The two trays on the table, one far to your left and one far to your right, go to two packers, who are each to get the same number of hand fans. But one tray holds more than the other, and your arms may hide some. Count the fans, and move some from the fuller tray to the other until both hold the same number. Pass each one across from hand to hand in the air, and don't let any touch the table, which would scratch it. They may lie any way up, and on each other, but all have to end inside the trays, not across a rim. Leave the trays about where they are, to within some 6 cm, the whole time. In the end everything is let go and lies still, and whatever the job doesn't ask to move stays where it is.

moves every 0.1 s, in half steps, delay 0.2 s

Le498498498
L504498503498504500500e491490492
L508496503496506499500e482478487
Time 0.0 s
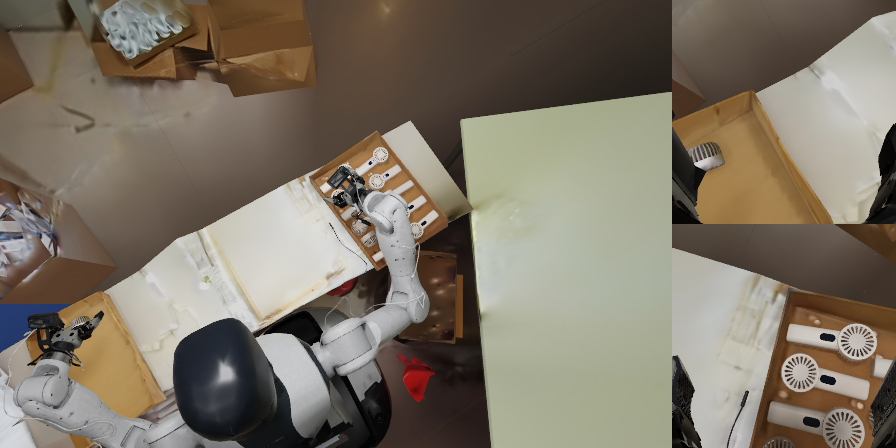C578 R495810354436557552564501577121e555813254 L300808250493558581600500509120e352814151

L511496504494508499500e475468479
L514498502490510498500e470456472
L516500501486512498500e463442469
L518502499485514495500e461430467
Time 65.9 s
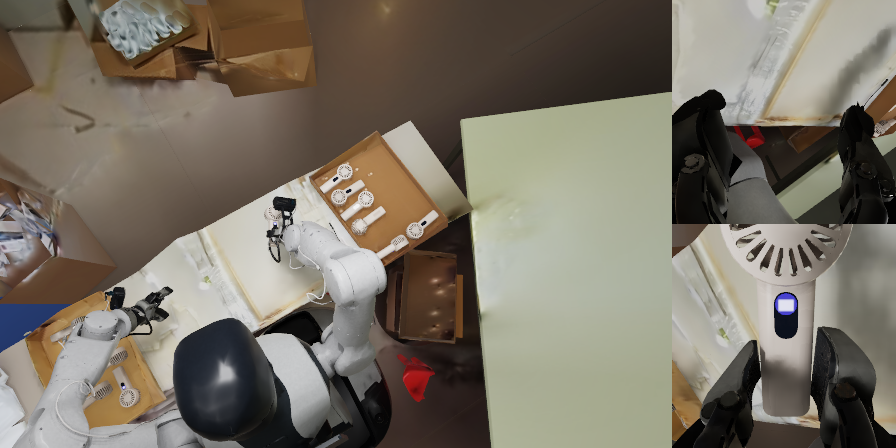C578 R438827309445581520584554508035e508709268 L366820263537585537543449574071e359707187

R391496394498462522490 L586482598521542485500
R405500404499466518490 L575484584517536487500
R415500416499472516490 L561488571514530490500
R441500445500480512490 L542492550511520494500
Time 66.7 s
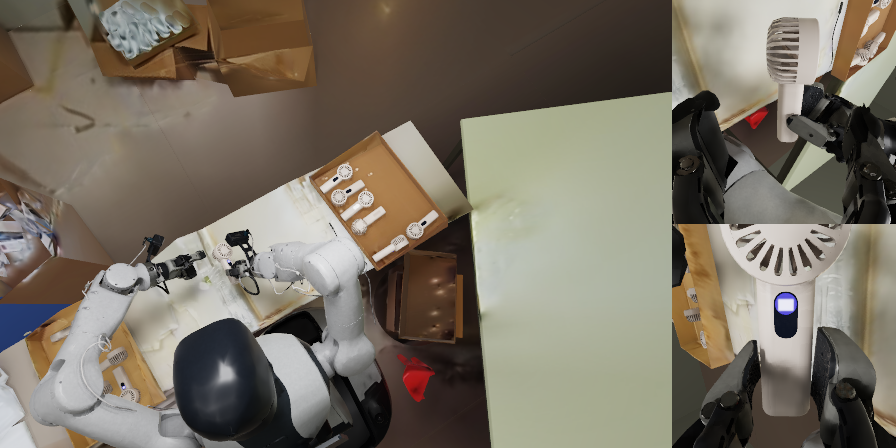C578 R408826281426567496562571533035e498715274 L390814289562571532557430543076e357718206

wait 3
L511512506
L521522510
L543544520
L556560528
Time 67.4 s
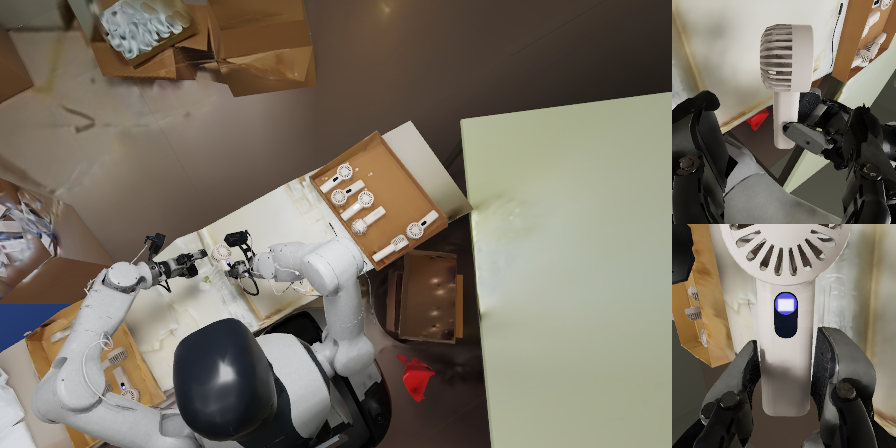C578 R408826281426567496562571533035e497715274 L391816290562572532558431543076e358720209

L556560526
L547552522
L533536518
L524526512
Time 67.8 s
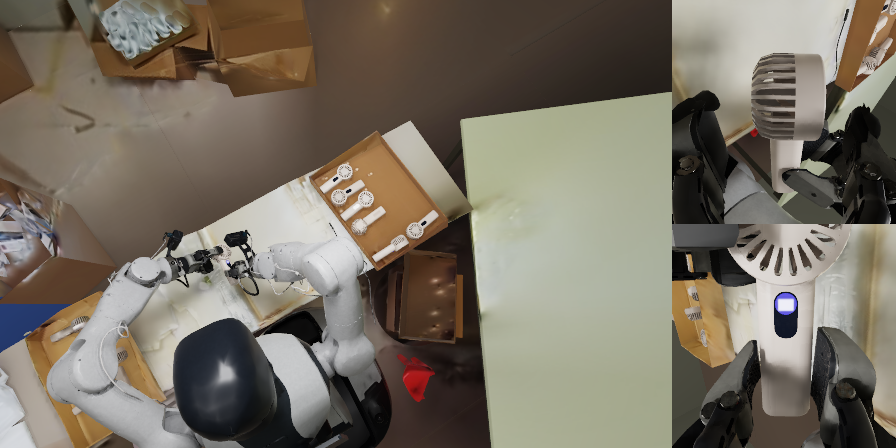C578 R408826281426567496562571533035e497715274 L401827296562572533558431543076e361725216

L511512508500502500460
L505504505500502500460
L502498502500500500460
L502498500500500498460
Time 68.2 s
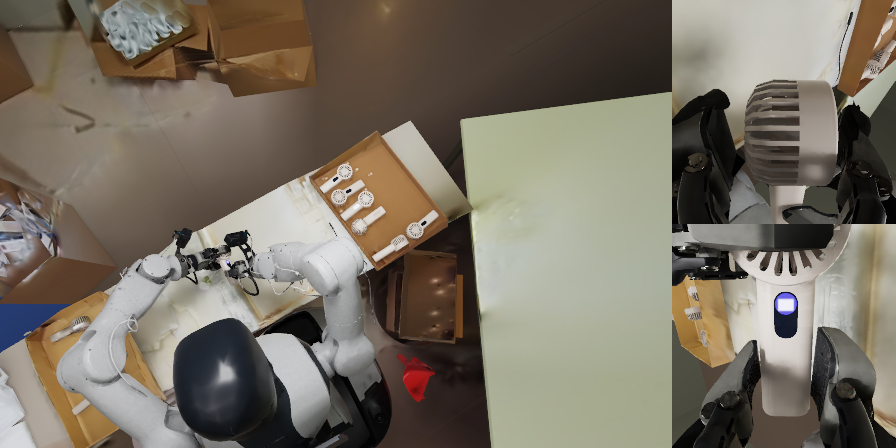C578 R408826281426567496562571533035e497715274 L404830297562572532558431543053e362728219

L500498500500500498460
L500500502500500500460
L502498500
L502498500
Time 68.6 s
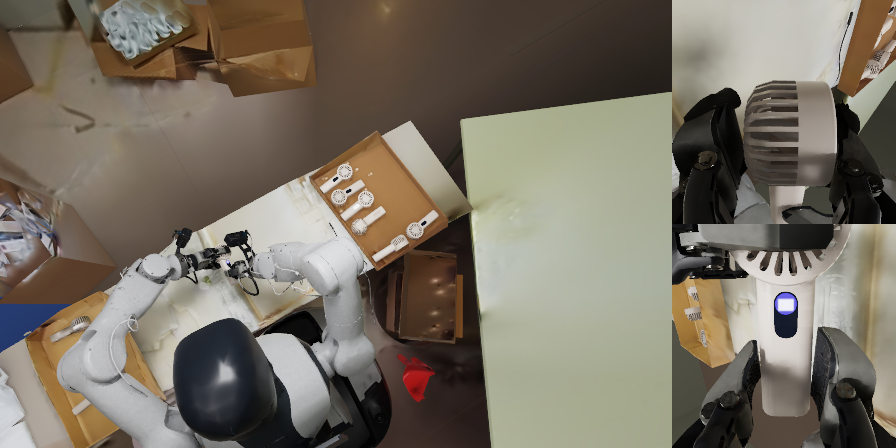C578 R408826281426567496562571533035e497715274 L404830297562572532558431543053e362728220

hold
hold
R500500500500500500526
R500500500500500500526
R500500500500500500522
R500500500500500500506
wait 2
